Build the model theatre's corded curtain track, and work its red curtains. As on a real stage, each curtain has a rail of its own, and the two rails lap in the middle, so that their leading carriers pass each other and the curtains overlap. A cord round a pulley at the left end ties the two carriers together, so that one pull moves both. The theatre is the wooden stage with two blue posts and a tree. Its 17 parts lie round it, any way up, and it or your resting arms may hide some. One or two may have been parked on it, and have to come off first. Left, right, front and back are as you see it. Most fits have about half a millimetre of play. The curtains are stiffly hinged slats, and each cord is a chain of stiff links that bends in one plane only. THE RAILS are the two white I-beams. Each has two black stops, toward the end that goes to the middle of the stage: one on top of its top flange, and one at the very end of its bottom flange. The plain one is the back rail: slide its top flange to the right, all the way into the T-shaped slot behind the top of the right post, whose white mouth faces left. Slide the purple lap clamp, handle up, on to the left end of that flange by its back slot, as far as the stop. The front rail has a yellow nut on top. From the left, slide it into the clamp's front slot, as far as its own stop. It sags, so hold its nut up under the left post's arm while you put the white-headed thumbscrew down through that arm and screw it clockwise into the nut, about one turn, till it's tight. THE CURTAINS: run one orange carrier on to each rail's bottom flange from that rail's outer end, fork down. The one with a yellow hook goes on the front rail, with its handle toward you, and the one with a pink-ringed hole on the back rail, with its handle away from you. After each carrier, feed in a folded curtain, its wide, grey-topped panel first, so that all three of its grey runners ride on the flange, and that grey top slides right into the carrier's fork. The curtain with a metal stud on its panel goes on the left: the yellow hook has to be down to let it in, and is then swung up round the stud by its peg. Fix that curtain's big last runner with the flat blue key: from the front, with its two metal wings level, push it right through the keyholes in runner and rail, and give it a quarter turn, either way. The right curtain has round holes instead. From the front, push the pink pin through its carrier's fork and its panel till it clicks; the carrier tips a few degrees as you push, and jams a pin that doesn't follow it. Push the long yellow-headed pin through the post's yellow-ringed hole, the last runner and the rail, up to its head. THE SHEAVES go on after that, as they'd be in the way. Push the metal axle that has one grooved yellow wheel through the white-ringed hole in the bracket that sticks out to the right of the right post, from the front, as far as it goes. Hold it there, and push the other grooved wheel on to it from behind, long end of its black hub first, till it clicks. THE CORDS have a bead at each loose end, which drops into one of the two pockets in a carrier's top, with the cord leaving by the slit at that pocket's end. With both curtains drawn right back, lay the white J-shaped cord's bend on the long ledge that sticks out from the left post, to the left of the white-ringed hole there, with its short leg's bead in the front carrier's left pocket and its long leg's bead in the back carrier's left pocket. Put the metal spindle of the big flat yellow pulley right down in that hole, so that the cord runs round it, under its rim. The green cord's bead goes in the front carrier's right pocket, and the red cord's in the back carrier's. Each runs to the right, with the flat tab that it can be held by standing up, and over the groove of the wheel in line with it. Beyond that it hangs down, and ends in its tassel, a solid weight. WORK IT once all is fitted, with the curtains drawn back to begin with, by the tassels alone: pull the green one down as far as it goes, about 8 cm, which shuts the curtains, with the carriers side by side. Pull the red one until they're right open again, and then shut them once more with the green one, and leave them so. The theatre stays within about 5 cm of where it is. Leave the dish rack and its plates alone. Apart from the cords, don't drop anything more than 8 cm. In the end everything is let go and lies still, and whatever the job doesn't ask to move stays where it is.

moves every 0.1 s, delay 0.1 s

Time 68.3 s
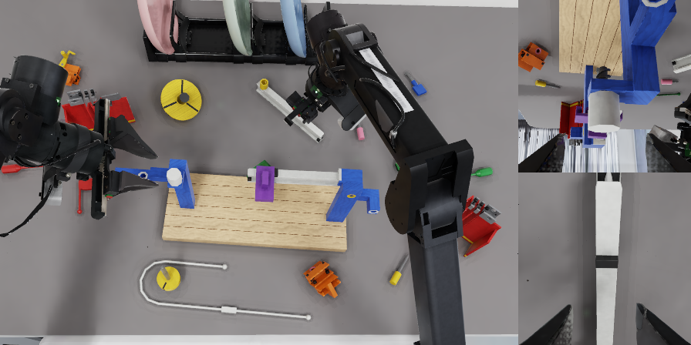C565 R531699375482596522430503429034 L467655322570570510488497599041

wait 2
L506505500500500500495
L511509501500500500495
L512509503
L509507504
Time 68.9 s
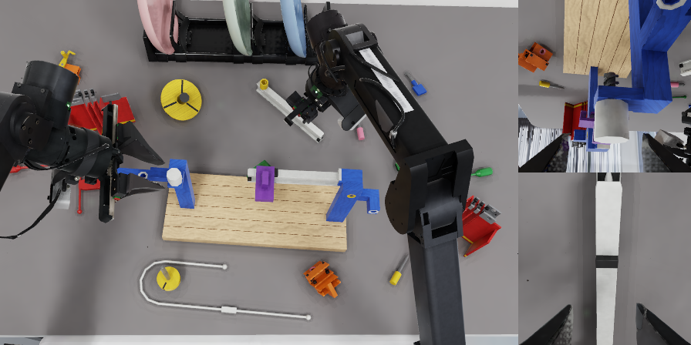C565 R531699375482596522430503429034 L470657321571570509489499599037

L507506504
L505505503
L505505503
L505505503
